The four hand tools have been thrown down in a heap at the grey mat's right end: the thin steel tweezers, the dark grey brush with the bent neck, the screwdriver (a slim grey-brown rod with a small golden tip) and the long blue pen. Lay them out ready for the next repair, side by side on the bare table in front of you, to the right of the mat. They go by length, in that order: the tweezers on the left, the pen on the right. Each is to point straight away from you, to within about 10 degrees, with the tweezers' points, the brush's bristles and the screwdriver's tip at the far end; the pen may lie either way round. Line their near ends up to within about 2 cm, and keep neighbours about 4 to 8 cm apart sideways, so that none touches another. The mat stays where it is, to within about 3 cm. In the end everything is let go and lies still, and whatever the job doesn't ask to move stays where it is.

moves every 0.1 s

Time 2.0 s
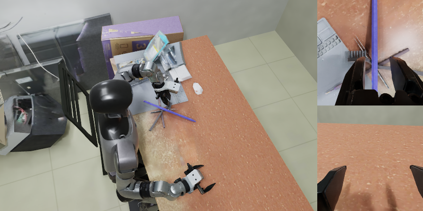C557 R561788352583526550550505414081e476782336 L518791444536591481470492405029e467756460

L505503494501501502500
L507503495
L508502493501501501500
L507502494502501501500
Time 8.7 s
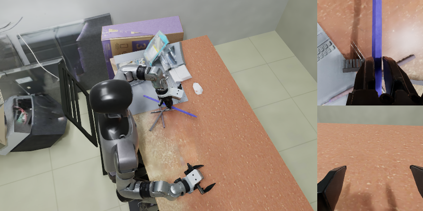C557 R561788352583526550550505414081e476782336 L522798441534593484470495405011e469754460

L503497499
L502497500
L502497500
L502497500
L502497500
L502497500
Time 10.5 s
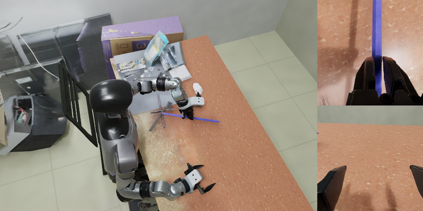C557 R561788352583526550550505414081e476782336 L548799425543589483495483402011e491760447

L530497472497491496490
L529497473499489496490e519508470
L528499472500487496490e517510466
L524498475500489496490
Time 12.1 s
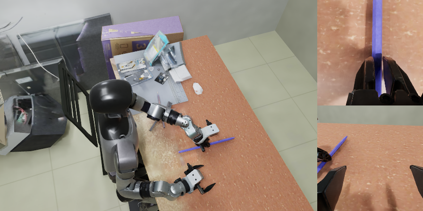C557 R561788352583526550550505414081e476782336 L565810397551586506532488406011e503763415

L505500495501502496490
L505501494501502497490
L505501494501503497490
L504499496502502497490
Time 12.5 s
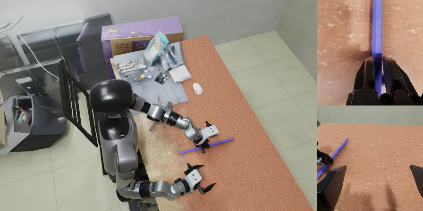C557 R561788352583526550550505414081e476782336 L565813397551586506532487406011e503763414

L505495496502502497490
L505493494501503497490
L504493494501503497490
L504492494501503497490
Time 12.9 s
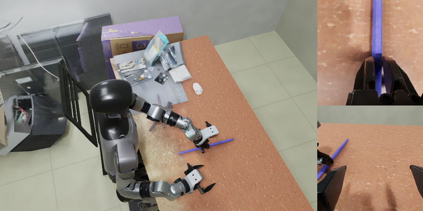C557 R561788352583526550550505414081e476782336 L566813396552585505531487406011e503763413

L504492494501503497490
L504493495501502497490
L504493495501502497490
L504493496501502497490
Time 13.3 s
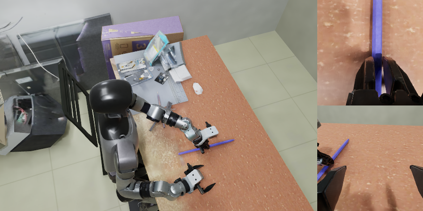C557 R561788352583526550550505414081e476782336 L565813396552585505531486406011e503763413

L505493495501502497490
L505493495502502498490
L504493497502502498490
L504493495502502497490
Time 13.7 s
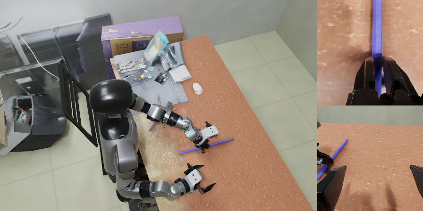C557 R561788352583526550550505414081e476782336 L566813396551586506532487406011e503763413

L504492493501503497490
L505493496501502497490
L504493494501503497490
L504493495501502497490
L504493495501503497490
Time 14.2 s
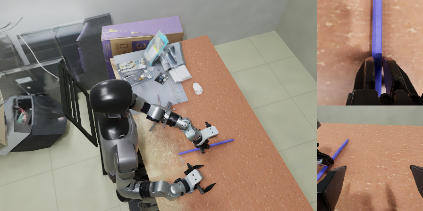C557 R561788352583526550550505414081e476782336 L565813396552585505531487406011e503763413

L505492495501503497490
L504492495501503498490
L504493496502502498490
L504493496501502498490
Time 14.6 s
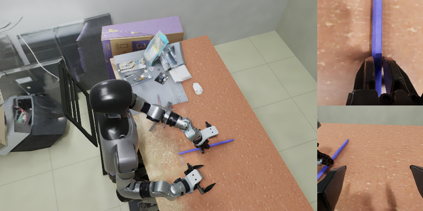C557 R561788352583526550550505414081e476782336 L565813396552586505531487406011e503763413

L505493496501502497490
L505492494501502497490
L505492495501502497490
L505492496501502497490
L505492495501502497490
L505492495501502497490
L505492495501502497518
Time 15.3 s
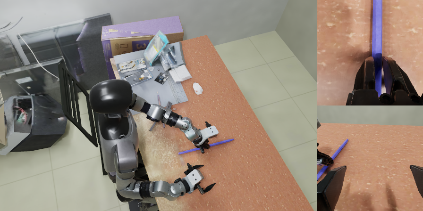C557 R561788352583526550550505414081e476782336 L565813396552585506531487406012e503763413

L505492495501502497518
L504492495501502497514
L504493495501503498500
L504494495501503498500
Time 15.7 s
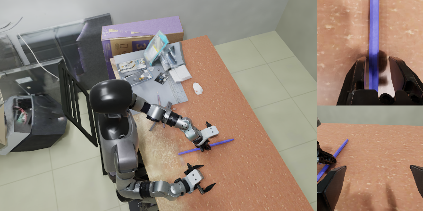C557 R561788352583526550550505414081e476782336 L566812396553585505531487406027e503763413

L502496497
L502496496
L502485496
L502475496
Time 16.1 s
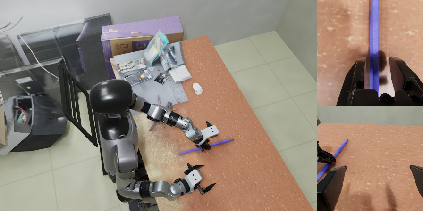C557 R561788352583526550550505414081e476782336 L566811396553585506530488405027e503763414

L499471495500506499500
L495475497500509501500
L490482500501516503500
L485486502502521505500
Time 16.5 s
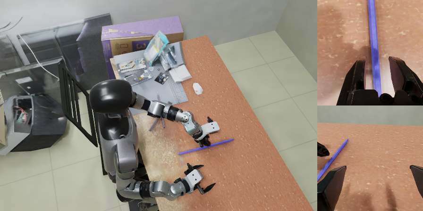C557 R561788352583526550550505414081e476782336 L565804397552585503523490403027e503763418

L482490504504524505500
L481492502504525506500
L481493502504525505500
L480493503504525505500
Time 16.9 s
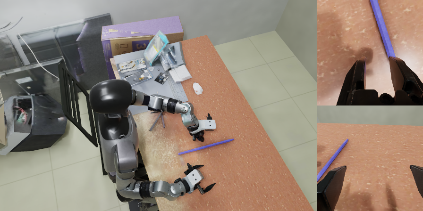C557 R561788352583526550550505414081e476782336 L558803402544590497498497400027e503762426

L481492503504525504500
L481493503505525505500
L481493504505525504500
L482494507506524504500
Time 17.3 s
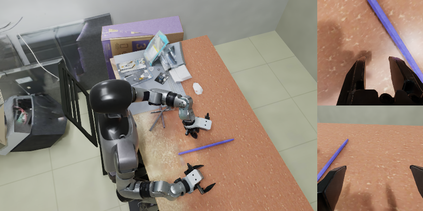C557 R561788352583526550550505414081e476782336 L551801405535593489467502406027e503758433

L482495509506524503500
L482495508506524503500
L481496509506524503500
L481496508506523502500
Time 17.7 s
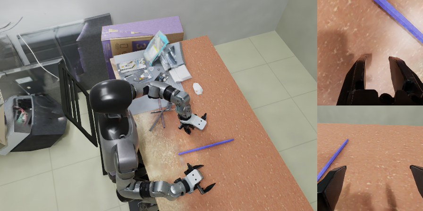C557 R561788352583526550550505414081e476782336 L544801409527595487442505418027e502753439

L482497509506523502500
L482497507506523502500e496475516
L483497508506523502500e496475514
L481499507505523502500
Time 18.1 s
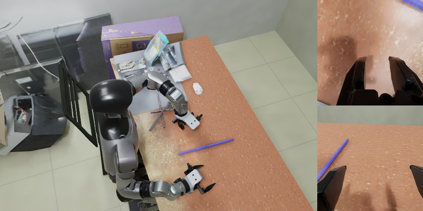C557 R561788352583526550550505414081e476782336 L538800413521597488425508435027e500746444

L480500508505522502500
L482498509506522501500
L483498509506523501500
L483498509506523501500
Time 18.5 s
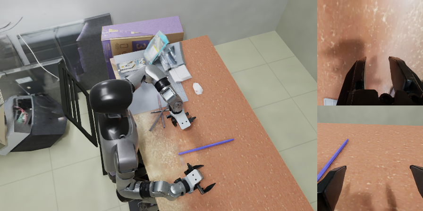C557 R561788352583526550550505414081e476782336 L530800417514599490410509457027e497741448

L482499509506522501500
L482500509506522501500
L482500510506522501500
L483500511506523501500
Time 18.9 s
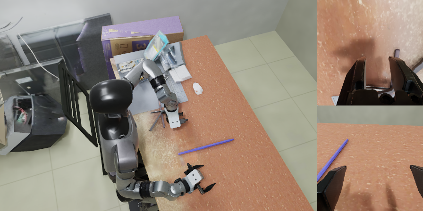C557 R561788352583526550550505414081e476782336 L522800421509599494402508482027e494736451

L482500510507523501500
L482501510507523500500
L481501510507523500500
L481501511507522500500
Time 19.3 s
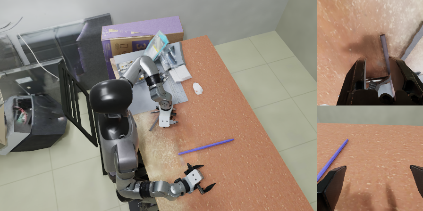C557 R561788352583526550550505414081e476782336 L514801425506600501401506513027e490732454

L482501510507521500500
L484502509506519500500
L487502507505516499500e492500505
L490501506504513499500e492501505
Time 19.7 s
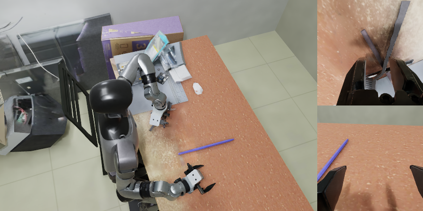C557 R561788352583526550550505414081e476782336 L508802428506600506406504534027e488731455

L493500505503510499500
L495500504503509499500
L494501504503509499500
L496501503502506499500
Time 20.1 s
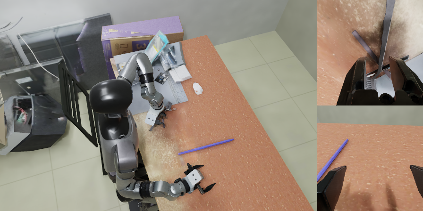C557 R561788352583526550550505414081e476782336 L505802429508599509410503544027e486731456

L496500504502506499500
L496500504503506499500
L497500503502505499500
hold
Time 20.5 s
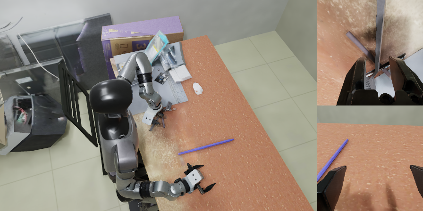C557 R561788352583526550550505414081e476782336 L503802430509599510413503549027e485730457

hold
hold
hold
hold
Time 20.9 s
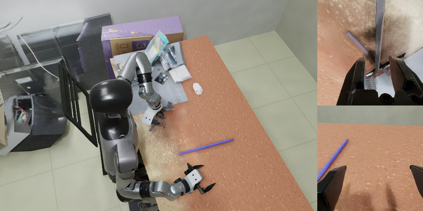C557 R561788352583526550550505414081e476782336 L503802431509599510413503549027e485730457

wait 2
L501506501
L500512501
L500518502501499501500
L501521502
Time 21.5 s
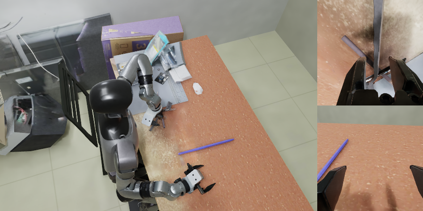C557 R561788352583526550550505414081e476782336 L503806431507599510413501550027e486733456

L502520502
L502518502
L502512501
L501509501
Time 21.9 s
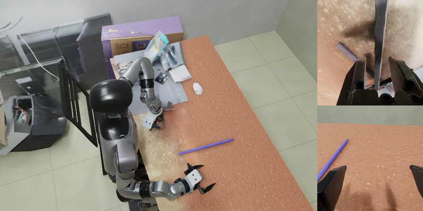C557 R561788352583526550550505414081e476782336 L503812431507599511413501549027e489737455

L501504501501500499473
L500502500501500499473
L500501500500500500486
L499501499500500500492
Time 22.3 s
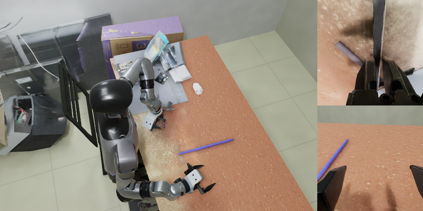C557 R561788352583526550550505414081e476782336 L503812431508599512413502549009e489737455

L499501499499500501492
L499501500500500500492
L499495499
L499488500
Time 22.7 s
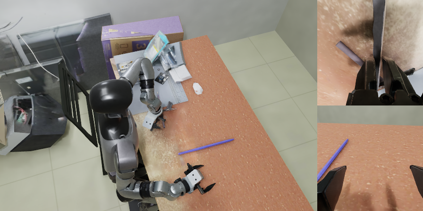C557 R561788352583526550550505414081e476782336 L503812431509599512413502549009e489737455

L498477499
L497471499
L496480497
L495492496
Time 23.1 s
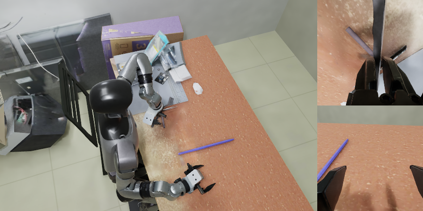C557 R561788352583526550550505414081e476782336 L505803432511599512413504549009e486731457

L495500497
L498500499
hold
hold
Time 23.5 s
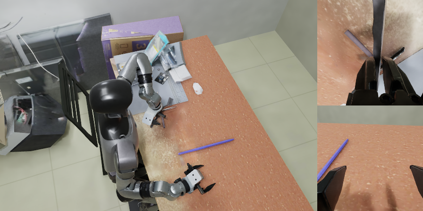C557 R561788352583526550550505414081e476782336 L504803431510599511413503550009e486731456

hold
hold
L506500498500503502492
L513499497500506502492
L526498494499513503492
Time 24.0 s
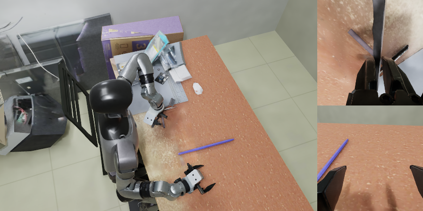C557 R561788352583526550550505414081e476782336 L506803431509599511416501554009e487730456

L535498492499518504492
L527498494499514503492
L527498493499514502492
L531498491499516502492
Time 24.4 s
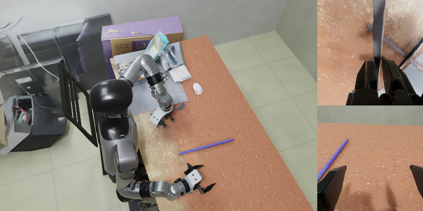C557 R561788352583526550550505414081e476782336 L516803429506599509427498569009e492729452

L539499489499520502492
L539499489498521501492
L536500489496521501492
L534502489496521501492
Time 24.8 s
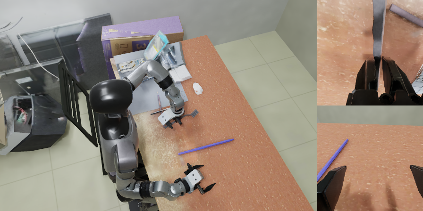C557 R561788352583526550550505414081e476782336 L526804425504600506445497583009e499731446

L530504489496520500492
L527505490496518500492e513518482
L518503495497511499492e507513490
L514505497498506499492
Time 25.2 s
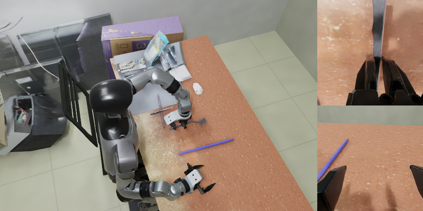C557 R561788352583526550550505414081e476782336 L534807422502600500464500593009e504737440

L511506497499505498492
L509508497499504499492
L507507500
L506506501
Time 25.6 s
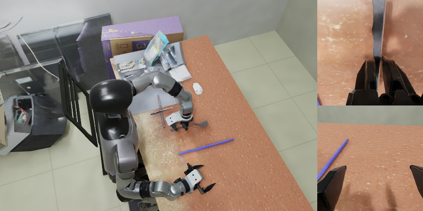C557 R561788352583526550550505414081e476782336 L536810421502600499469502595009e505740437

L505506501
L504507501
L503507501
L503507501
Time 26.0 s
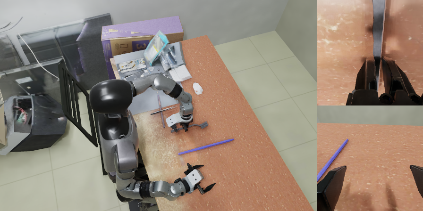C557 R561788352583526550550505414081e476782336 L536813421502600498469502595009e506742436

L503504501
L503502501
L504499501500500499494
L503499500500500499494
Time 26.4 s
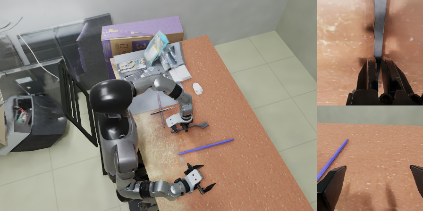C557 R561788352583526550550505414081e476782336 L536814421502600498469502595007e506743436

L503499500501500499494
L502499500
L503499500
L503499500
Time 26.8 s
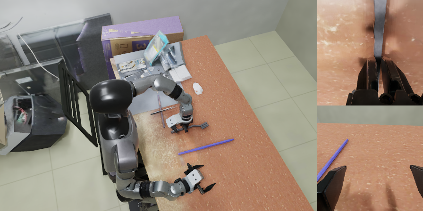C557 R561788352583526550550505414081e476782336 L536814421503600498469502595007e506743436

L503499501
L503499501
L502499500
L502499501
L502499500
L503499501
L503499501
L503499501
L502499501
L502499501
L502499500
L503499501
L503499501
L503499501
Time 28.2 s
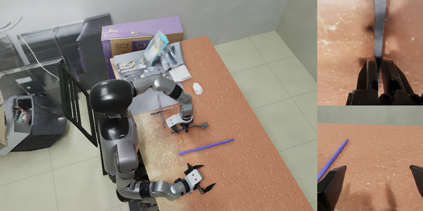C557 R561788352583526550550505414081e476782336 L537814421503600498469502595007e506743436

L502499500
L502499500
L502499500
L502499500
L502499500500500499522
L502499500500500499522
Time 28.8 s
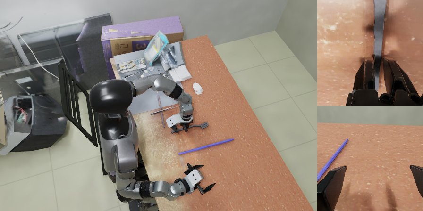C557 R561788352583526550550505414081e476782336 L537814421503600499469502595018e506743436

L502499500500500499516
L502499501
L502499501
L502499501
L502499501
L501488501
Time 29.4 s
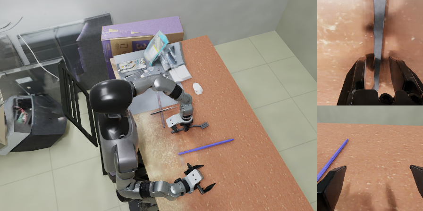C557 R561788352583526550550505414081e476782336 L537813421503600499469502595027e506742436

L501478501
L495473505499500501500
L488475508496500503500
L480480516496501505500
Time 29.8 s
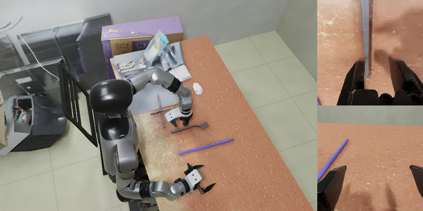C557 R561788352583526550550505414081e476782336 L535806424503600499468502595027e504737440

L475484520495502506500
L475488520496502506500
L474493523497503505500
L474496523498503503500
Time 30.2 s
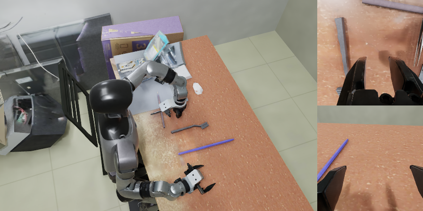C557 R561788352583526550550505414081e476782336 L526802434495600494468504595027e497733448

L475498523499503503500
L479501518500503502500
L483503514501503501500e486504512
L486503512e487505510
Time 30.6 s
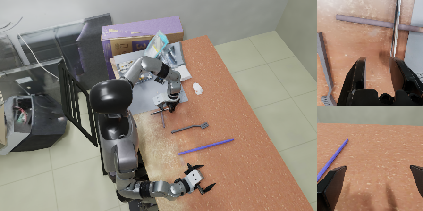C557 R561788352583526550550505414081e476782336 L518802441493600494470503595027e491732453

L490501508
L494500507
L495501504
L495501503500501501500
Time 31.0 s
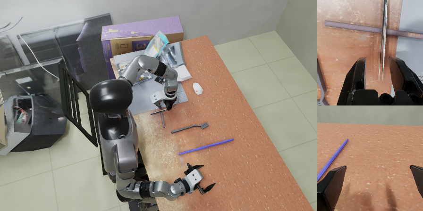C557 R561788352583526550550505414081e476782336 L515802444493600496471502596027e488733455

L495501503
L494502505
L493502506
L495502504
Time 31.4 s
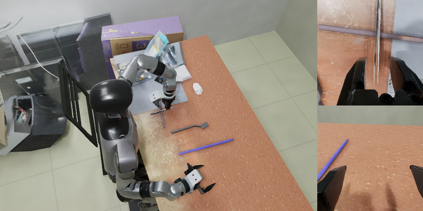C557 R561788352583526550550505414081e476782336 L513803446492600496471501596027e487733456

L498501501
hold
hold
hold
L500500499501500495500
